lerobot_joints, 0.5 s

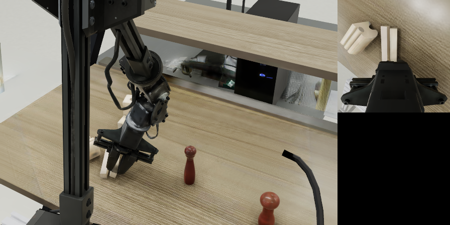R joints 12 10 41 33 47 -42, 222 109 24, -16 36 -92, 44 -81 -40, 9. Camera -230 -240 502, 73 41 -56, 49 -87 0
{"j1.pos": 11.7, "j2.pos": 10.5, "j3.pos": 41.3, "j4.pos": 32.8, "j5.pos": 47.4, "j6.pos": -41.8, "grip.pos": 18}

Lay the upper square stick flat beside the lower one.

{"j1.pos": 11.6, "j2.pos": 11.4, "j3.pos": 41.9, "j4.pos": 33.2, "j5.pos": 46.4, "j6.pos": -42.2, "grip.pos": 48}
